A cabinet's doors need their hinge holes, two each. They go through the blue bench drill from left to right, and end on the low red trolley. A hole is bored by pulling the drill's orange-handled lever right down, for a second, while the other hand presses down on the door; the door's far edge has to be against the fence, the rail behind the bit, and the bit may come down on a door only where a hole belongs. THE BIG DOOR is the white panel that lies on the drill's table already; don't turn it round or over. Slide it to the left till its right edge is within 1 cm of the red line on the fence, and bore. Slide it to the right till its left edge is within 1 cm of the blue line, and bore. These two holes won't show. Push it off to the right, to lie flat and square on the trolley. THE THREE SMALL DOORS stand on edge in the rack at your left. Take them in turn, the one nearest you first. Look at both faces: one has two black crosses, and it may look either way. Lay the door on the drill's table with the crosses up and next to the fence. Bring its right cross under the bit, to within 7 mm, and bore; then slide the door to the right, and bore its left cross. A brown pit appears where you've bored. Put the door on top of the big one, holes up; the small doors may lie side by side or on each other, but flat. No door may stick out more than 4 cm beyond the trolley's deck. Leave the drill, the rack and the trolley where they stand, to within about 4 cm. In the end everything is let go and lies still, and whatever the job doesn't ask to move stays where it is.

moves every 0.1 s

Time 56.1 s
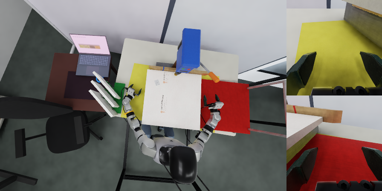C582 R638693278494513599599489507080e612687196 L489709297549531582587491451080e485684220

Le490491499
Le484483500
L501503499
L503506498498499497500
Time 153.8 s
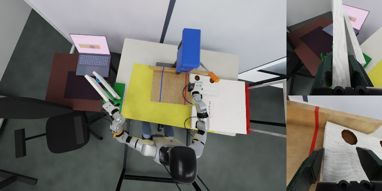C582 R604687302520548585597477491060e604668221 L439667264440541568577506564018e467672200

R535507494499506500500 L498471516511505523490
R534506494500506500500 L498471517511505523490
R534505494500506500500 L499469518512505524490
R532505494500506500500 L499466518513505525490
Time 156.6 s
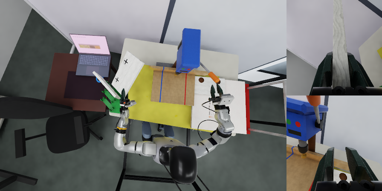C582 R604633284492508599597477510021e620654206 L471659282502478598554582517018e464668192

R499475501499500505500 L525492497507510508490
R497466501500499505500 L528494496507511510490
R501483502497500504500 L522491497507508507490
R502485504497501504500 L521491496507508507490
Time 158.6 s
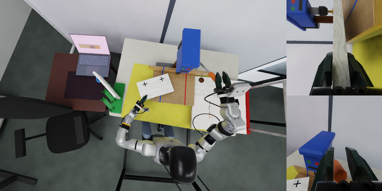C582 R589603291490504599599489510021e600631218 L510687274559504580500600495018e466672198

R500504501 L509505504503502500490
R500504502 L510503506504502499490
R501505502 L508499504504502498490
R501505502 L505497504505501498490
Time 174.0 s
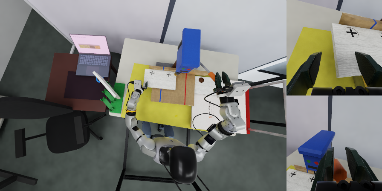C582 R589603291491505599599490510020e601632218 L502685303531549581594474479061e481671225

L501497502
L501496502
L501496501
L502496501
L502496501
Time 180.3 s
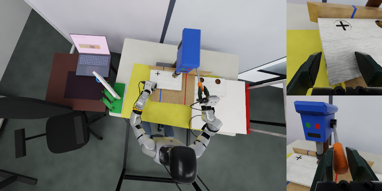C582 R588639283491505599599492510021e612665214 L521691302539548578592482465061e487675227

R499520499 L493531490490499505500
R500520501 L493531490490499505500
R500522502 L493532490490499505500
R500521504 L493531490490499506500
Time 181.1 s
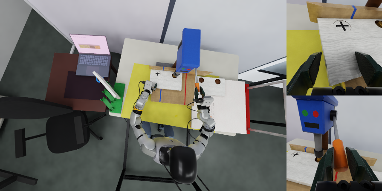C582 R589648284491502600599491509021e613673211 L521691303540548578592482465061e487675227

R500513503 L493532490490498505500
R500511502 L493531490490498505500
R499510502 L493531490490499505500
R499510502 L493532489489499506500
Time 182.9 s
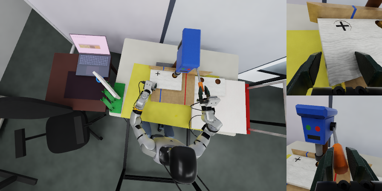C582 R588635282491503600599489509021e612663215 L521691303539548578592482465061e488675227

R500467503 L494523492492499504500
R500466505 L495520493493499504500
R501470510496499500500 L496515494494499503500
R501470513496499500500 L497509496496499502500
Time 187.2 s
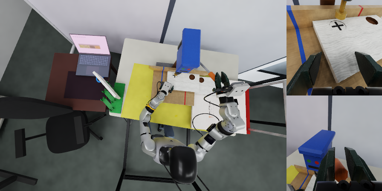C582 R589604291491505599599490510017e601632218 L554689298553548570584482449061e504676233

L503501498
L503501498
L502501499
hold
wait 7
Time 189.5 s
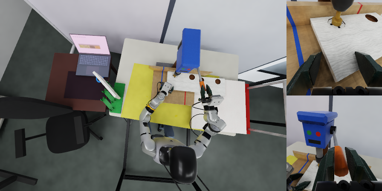C582 R588633283491504600599490509019e612660216 L555691298554548570584482448061e504677233

R499538498 L488534493491498508500
R499528499 L488534492491499508500
R499521501 L488533492491499508500
R499522502 L488533492491498509500
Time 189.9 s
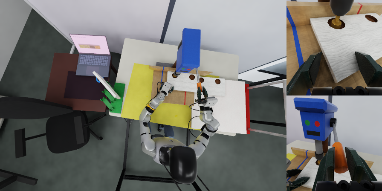C582 R588641282492502600599490509019e613668213 L555691298554547570583482448061e504677233

R499524503 L488533492491498509500
R499523504497499500500 L488533492491498508500
R499521505497499500500 L488533492491498508500
R499521505497499500500 L488533492491498508500
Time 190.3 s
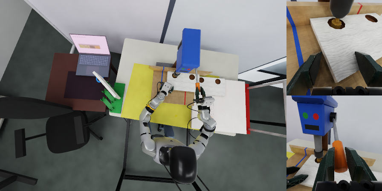C582 R589646284492502600599490508019e613672211 L555691298554547570583482448061e504677233

R499519504 L488533492491498508500
R500516504 L488533492491498509500
R500513502 L488533492491498509500
R499512502497499500500 L488533492491498508500
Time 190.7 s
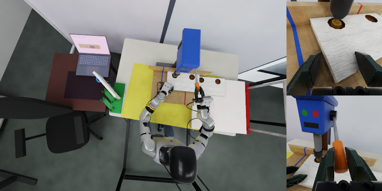C582 R588648284492501600599490509019e613673211 L555691298554547570583482448061e504677233

R499512501496499500500 L488533492491498508500
R499512501496499500500 L488533492491498508500
R499512501496499500500 L488533492491498508500
R499512501496499500500 L488533492491498508500
R499512501496499500500 L488533492491498509500
R499512501496499500500 L488533492491498509500
R500512502496499500500 L488533492491498508500
R500512502496499500500 L488533492491498508500
R499510501496499500500 L488533492491498508500
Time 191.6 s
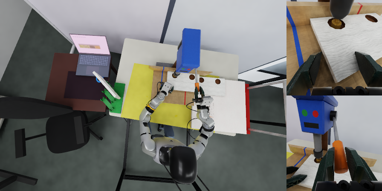C582 R588648284492501600599490508019e613673211 L555691298554547570584482448061e504677233

R499508500496499500500 L488533492491498509500
R498496496496499500500 L488533492491498509500
R498484493496499500500 L488533492491498509500
R499472493497499501500 L488532492491499508500
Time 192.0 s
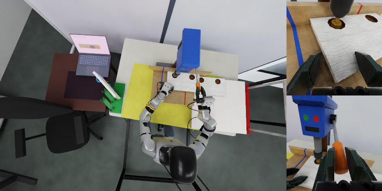C582 R588642283492501600599489508018e612669213 L555691298554547570584482448061e504677233

R499469495496498501500 L489532492491499508500
R500472497496498501500 L489531492491499508500
R500473501496498501500 L490526493493499507500
R500471505496499501500 L492520494494499506500
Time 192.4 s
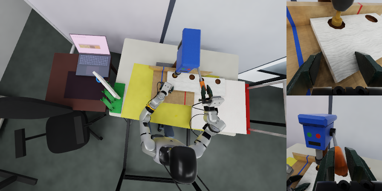C582 R588628282492501600599489508018e611658217 L555691298554547570583482448061e504677233

R501471508496499501500 L494515495495499505500
R501474511495499500500 L494512496495499503500
R501474514496499500500 L496509497496499502500
R502474516496499500500 L497505498496499500500
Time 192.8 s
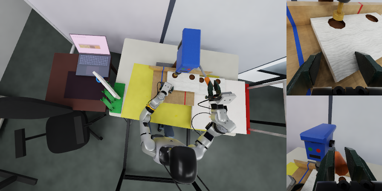C582 R588614285491501600599490509018e607645219 L555691298553548570584482449061e505677233

R504474517496499500500 L497501499494496496500
R507473518496500500500 L498498499492494493500
R507485514496501500500 L499498500493495493500
R520497506496502498500 L503497500496497495500
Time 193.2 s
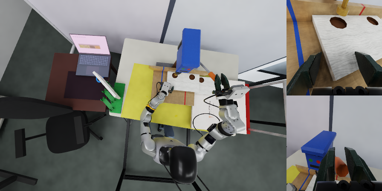C582 R589604289489504599599490511017e603633217 L555691297552550569585474454061e506677233

R530501498498501497500 L506498500497498497500
R535503490499500496514 L512498499
R533509488499500496500 L515497500
R520522490499500496500 L525497498500503499500
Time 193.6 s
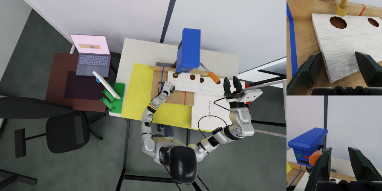C582 R602606286493505600599486508030e608634213 L558691298551551569586472457061e509677233

R508532494498499496500 L532497496500505499500
R497533494498498497506 L535498495500506499500
R496529493499498498506 L535499495500506499500
R497530493499499499512 L534500496500505500500
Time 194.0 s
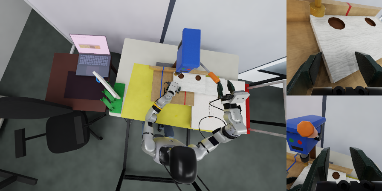C582 R604619285494510599598481508038e615643210 L569690296556550566583471452061e516674234

R498530493500499499509 L534501496500505500500
R497529494500499499512 L525500497500504500500
R497527495500499499508 L517500497500504500500
R496527498499500500509 L505496497502502501500
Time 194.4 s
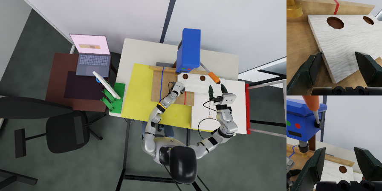C582 R603632284494514599597478509053e618652208 L577690296558550564581471449061e521671234

R495528500498502500506e501521501 L496492497503501501500
R493525503497502501506e497519506 L484484496506499502500
R494524504496503500500 L474478496508497503500
R500517504497504499500 L478479495507498501500
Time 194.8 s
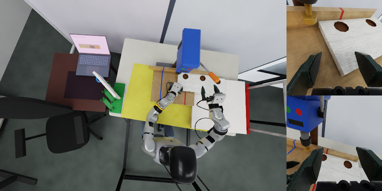C582 R600642285495518598597479509059e617658209 L570686295555547569583477450061e516674234

R500516505497504499500 L477481493506496502500
R499518506496503500500 L470485494506493503500
R497520507496503500500 L463485494507491504500
R500515505497503500500 L473487495506494502500
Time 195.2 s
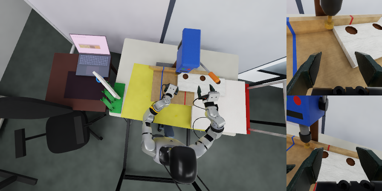C582 R597648287497522598597478508059e616660212 L559681294546544577588485456061e510678233

R500514505497504500500 L473488494505493503500
R499515506496504500500 L468489494506491503500
R497519508495504500500 L461488493506490504500
R500514506496503500500 L471490495505493503500e483503496
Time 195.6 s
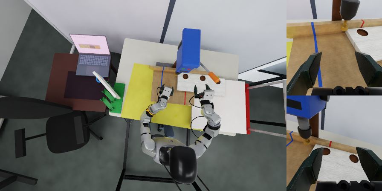C582 R595654289500527596597478506059e613662214 L548678292536540584593491464061e504681231

R499512506497503500500 L471490495505493503500
R498513506497504500500 L467492495505491504500
R496516508497504500500 L463491493506490504500
R500511506498503499500 L471491495505492503500
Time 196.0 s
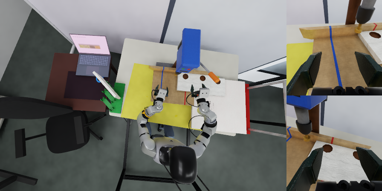C582 R593659291502531595597478505060e611664216 L536674290525535590597498474061e498682229

R499510506498503499500 L471492495505492503500
R498512507497503500500 L466492495505490503500
R496515508496504500500 L458491494505488504500
R499510506498504500500 L469493495504492503500
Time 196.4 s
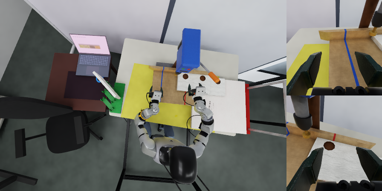C582 R590665294505536593597477504060e608665219 L525671289513530595599503486061e494683226

R498510506498503500500 L469494495503492503500
R497512507497503500500 L464495494503490503500
R495515508496503500500 L458494493503488503500
R498510506498503500500 L469496494502491502500
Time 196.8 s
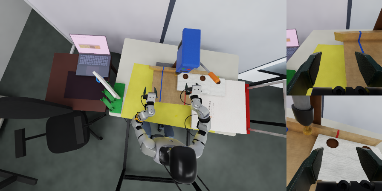C582 R588670296507540591597477503060e605666221 L513669287501526597600507497061e489683223

R497509507499503500500 L469497494501491501500
R495510508498503500500 L464498493500489501500
R492513510497503500500 L456498492500487501500
R497509507498503499500 L469498494500491501500
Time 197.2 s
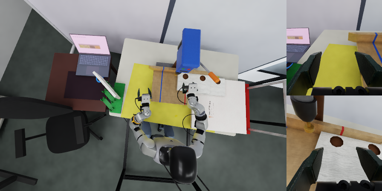C582 R585674298509543590597477502060e601667223 L503668284490525596599508508061e485683220

R496508507499503499500 L468499493499491500494
R492508509499503500500 L464500492498490499494
R488510511499503500500 L456501490498487499500
R495507508 L468501493498490500500e486496488
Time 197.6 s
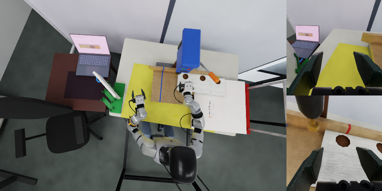C582 R581679301511546588597477500060e596668225 L490667281478525594597508521056e480682216

R495507508499503499500 L467502492498490500500e486495488
R492507509 L463502492497489498500
R487510511498502500500 L457503490497487498500
R493506508 L467501493498490498500
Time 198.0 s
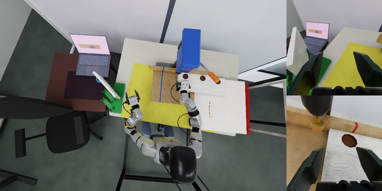C582 R577682304513548587597476498060e591667227 L478666279467527590594507533056e476681213

R496504506 L466502492497490499495
R497503505 L462502491497489499495
R494503506500501500500 L455503489496487499500
R496500505 L467502492497490499500
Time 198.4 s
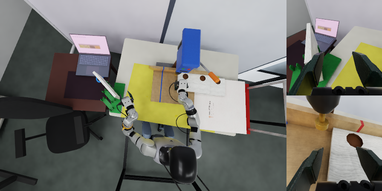C582 R575685306514549586597476497060e588667228 L467666276457529585590506544051e474680210

R499499503 L465502492497489499500
R501498501 L462503492497488498500
R499497501 L458503491497487498500
R499497501 L467503493497490499500
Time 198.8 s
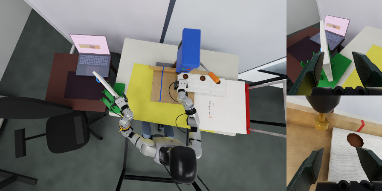C582 R575685306515549586597476497060e587667228 L457667274449532580585505553051e472678208

R500497501 L474506498496491497500
R500497501 L478508503496491495500
R499497501 L481509505496492495500
R500497501 L484510504495493496500
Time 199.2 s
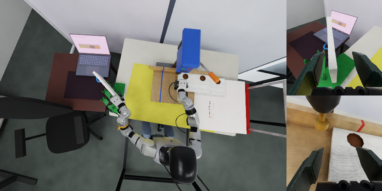C582 R575685306515549586597476497060e587667228 L449669275444538573579501561051e472676210

R500497501 L486508502495494497500
R499497501 L489506501496496498500
R500497501 L491506501497496499500
R500497501 L492506502497496498500
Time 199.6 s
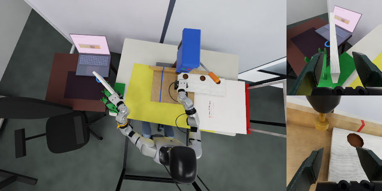C582 R575685306515549586597476497060e587667228 L447670277442542570577500564051e472675212

R500497501 L492505503497496498500
R500497501 L492507503496496498500
R500497501 L493505501497497499500
R500497501 L494502499
